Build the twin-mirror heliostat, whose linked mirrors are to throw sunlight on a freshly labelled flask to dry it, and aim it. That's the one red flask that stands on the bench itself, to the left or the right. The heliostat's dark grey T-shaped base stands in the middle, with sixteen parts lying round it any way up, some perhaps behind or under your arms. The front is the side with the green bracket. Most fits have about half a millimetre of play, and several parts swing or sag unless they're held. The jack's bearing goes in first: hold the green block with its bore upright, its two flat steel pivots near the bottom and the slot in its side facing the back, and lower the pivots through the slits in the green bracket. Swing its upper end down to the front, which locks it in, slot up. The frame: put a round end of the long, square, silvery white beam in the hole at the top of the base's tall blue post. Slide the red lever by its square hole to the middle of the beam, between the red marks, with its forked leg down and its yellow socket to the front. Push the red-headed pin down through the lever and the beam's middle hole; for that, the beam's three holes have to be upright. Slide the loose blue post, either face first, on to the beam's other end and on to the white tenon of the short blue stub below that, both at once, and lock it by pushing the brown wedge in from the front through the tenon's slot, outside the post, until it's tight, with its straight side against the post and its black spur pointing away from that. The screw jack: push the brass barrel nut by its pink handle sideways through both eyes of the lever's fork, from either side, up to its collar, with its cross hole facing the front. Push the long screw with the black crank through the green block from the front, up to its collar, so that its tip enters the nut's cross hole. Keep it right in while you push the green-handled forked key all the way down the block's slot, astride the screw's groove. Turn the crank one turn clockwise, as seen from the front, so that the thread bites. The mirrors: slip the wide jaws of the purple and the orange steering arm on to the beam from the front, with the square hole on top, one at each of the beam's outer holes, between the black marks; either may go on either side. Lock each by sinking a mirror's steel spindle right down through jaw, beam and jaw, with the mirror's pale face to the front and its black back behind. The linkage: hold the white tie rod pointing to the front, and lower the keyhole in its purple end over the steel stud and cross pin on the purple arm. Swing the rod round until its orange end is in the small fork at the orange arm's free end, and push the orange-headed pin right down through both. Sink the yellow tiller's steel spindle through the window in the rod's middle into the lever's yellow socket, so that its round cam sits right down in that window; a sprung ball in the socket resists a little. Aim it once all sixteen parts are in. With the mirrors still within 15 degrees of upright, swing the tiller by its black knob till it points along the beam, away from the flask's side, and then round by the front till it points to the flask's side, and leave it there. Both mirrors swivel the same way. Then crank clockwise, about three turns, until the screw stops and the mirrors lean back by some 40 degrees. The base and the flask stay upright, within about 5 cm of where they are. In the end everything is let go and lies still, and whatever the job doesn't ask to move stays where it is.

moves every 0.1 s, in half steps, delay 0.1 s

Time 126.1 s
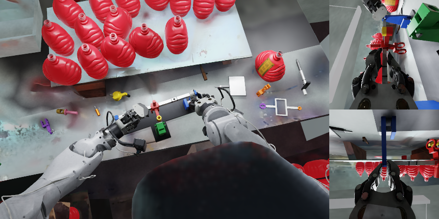C572 R526725342474566570406498467011e602695247 L483726327577504563503599490013e413668234

R494500498 L507500496
R494500498 L507500496
R495500497 L507500496
R495500497 L507500496
R494500498 L507500496
R494500498 L507500496
R495500497 L507500496
R495500497 L507500496
R495500497 L508500494
R495500497 L508500494501506498490
R495500497 L508500494
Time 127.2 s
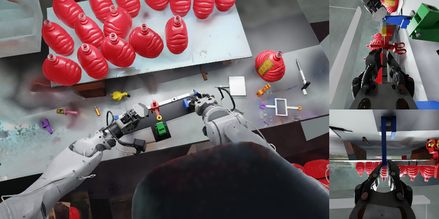C572 R526725342474566570406498467011e602695247 L483726327578504562503599490013e413667234

R496500499 L508500494
R496500499 L508498494
R496500499 L508498494
R496500499 L508498492
R496500499 L508498492
R496500499 L508498494
R496500499 L508498494
R496500499 L508500492
R496500499 L509500490
R496500499 L509500490
R496500499 L509500490
R496500499 L509500490
R496500499 L509500490
R496500499 L509500490
R496500499 L509500490
R496500499 L509500490
R496500499 L509500490
R500498500 L509500490
R505498503501496502490 L509500490
R509496504 L509500490
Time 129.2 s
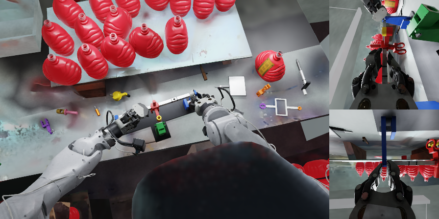C572 R526725342473566570406497466011e602695247 L483726327579504562503599490013e413668235

R509496504 L509500490
R507496504 L508500492
R505498505 L506500491
R505498505 L506500491
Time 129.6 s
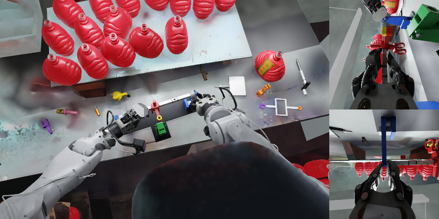C572 R526725342471566569407497465011e603695247 L483726327579504561503599490013e413668235

R505498505 L506500491
R505496505 L506500493
R505496505 L506500493
R505498505 L506500491
R500500500 L506500491
R493500496502498501490 L506500493
R487500494 L506500493
R483498493 L506500493
R481498493 L506500493
R477498492 L506500493
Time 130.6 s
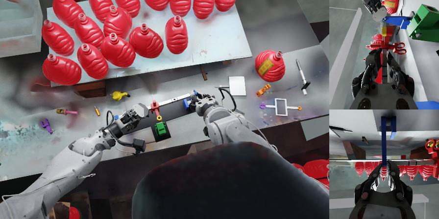C572 R526725342473566570406498465011e603695246 L483726327579504562503599490013e413668234

R474498489 L508500494
R472498488499494504490 L508500492
R478498490499496502490 L510500492
R481500493 L512500493
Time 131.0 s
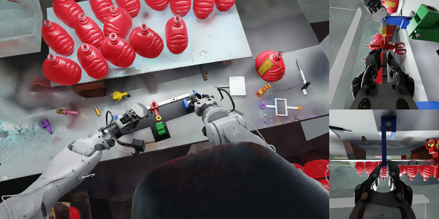C572 R525725342473566571406498466011e602695247 L482726327579504562503599490013e413668234

R483500493 L512500493
R483500493 L512500493
R484498492 L512498493
R484498492 L512498493
R484500492 L512498493
R484500492 L512498493
R484498492 L512498493
R484498492 L512498493
R484500492 L513498491500506500490
R484500492 L513498491
R484498492 L513498491
R484498492 L513500491
R484500492 L515500491
R484500492 L515500491
R483498493 L515500491
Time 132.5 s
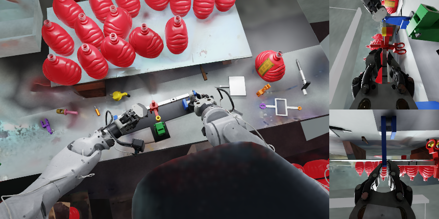C572 R525725342474566571406498466011e602695247 L482726327579504562503599490013e413667234

R483498493 L515500491
R484500492 L515498491
R484500492 L515498491
R484498492 L515500490
R484498492 L515500490500506500490
R484500492 L515500490500506500490
R484500492 L515500490500506500490
R484498492 L515500490500506500490
R484498492 L515500490500506500490
R484500492 L515500490500506500490
R484500492 L515500490500506500490
R484498492 L515500490500506500490
R484498492 L515500490500506500490
R484500492 L516500488500506500490
R484500492 L516500488500508500490
R486498492 L516500488500508500490
R486498492 L516500488500506500490
R485500494 L518500486500506500490
R485500494 L518500486500506500490
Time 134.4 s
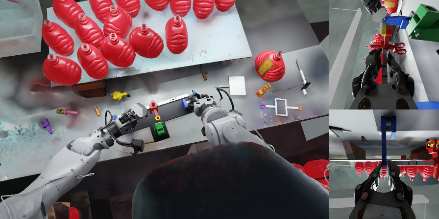C572 R525725342473566571406498466011e602695247 L482726327579504561502599490013e413667234

R485500494 L518500488501506498490
R485500494 L518502488501506498490
R487500494 L518502488501506498490
R487498493 L518500486500506500490
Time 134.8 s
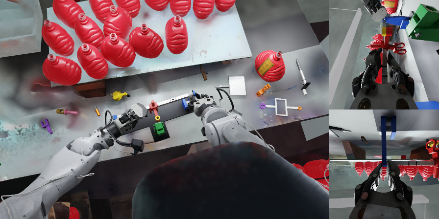C572 R525725342473566571406498466011e602695247 L481726327579504561502599490013e413667234

R487500493 L518500486500506500490
R487500494 L518500488498506499490
R487498494 L518500488499506498490
R487500493 L518500488501506498490
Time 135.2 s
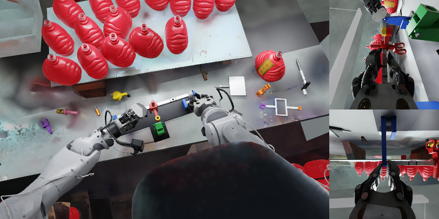C572 R525725342473566571406498466011e602695247 L481726327579504561502599490013e413667234

R487500493 L518500486500506500490
R487500494 L518500486500506500490
R487498494 L518500488501506498490
R487500493 L518500488501506498490
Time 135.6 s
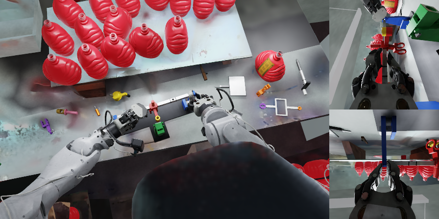C572 R525725342473566571406498466011e602695247 L481726327579504561502599490013e413667234

R487500493 L518500488500506500490
R496498499500498500514 L512504493500504500490
R507496506502502499511 L505506495500502500490
R508496502502500501517 L503506497
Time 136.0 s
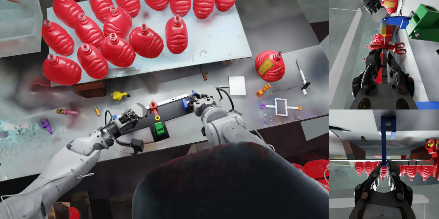C572 R525725342473565571406498466016e602695247 L482726327579504561502599490013e413667235

R507498498500500500510 L501508498500500500490
R511490480499500498506 L501510496
R518480463 L502512494
R513514473497504497500 L498518493
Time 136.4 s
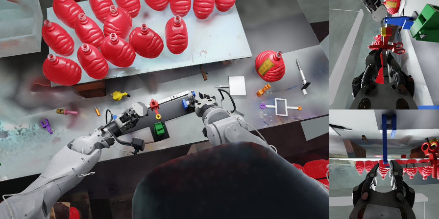C572 R526723340473565571406498466029e603695246 L482724328579502561504600492013e414668235

R509552490495506495500 L493518494e499512487
R502568499496504493500 L493518494e500512485
R498560501495504495500e473514485 L491514496
R499542502497504497500e476512488 L493514496
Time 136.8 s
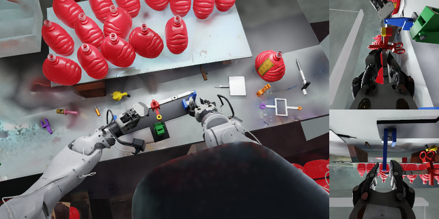C572 R527731338478568570405501469029e603696244 L483725327580502561504600492013e414669234

R498532508 L492512498
R500526515 L494510498
R498524514 L496510499
R499512512 L496508499
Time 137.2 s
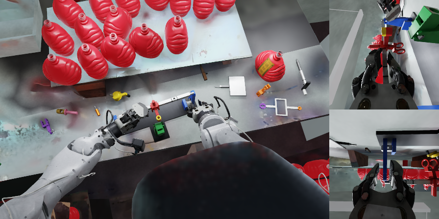C572 R526737339479569570405501470029e599697243 L483725327580502561504600492013e414669234

R499508510 L496508499
R499508512 L496508499
R498510514 L496508499
R498510514 L496508499
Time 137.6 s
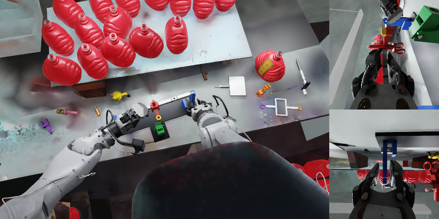C572 R526739341479569570405501470029e598698244 L483725327580502561504600492013e414669234

R498510514 L496508499e501510488
R499506510 L496508499e501510488
R501502504 L496508499
L497508497
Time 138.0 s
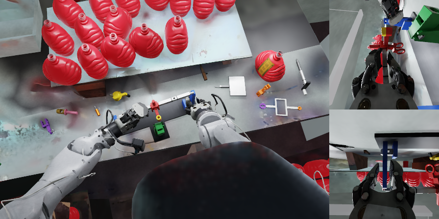C572 R525741342479569570405501470029e596698244 L483725327580502561503600492013e414670233

L497508497
L497508497
L497508497
L497508497
L497508497
L497508497
R501498502500500500471 L499506498
R501498504502500499471 L498504499
R501498502502502499483 L498502499
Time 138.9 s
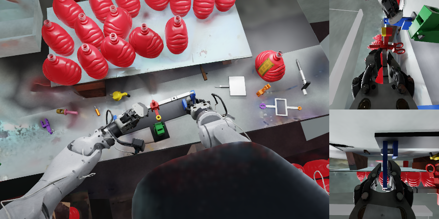C572 R525741343479569570405501470015e596698244 L482725327579502561503600492013e414670232

R501498502500502500488 L500500500500500500490
R501498502500500500488
R501498502500500500488
R505498503 L499500498
R509498504 L495500497
R511498505 L493500496
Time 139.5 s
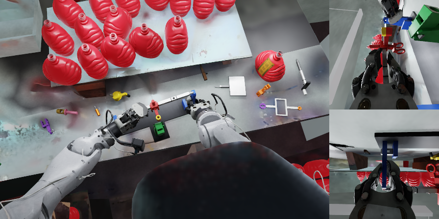C572 R525741343479569570405501470012e596698245 L482725327579503561503600491013e414670232

R513498506 L493500496
R509498504
R505498503
L498500501501500502490
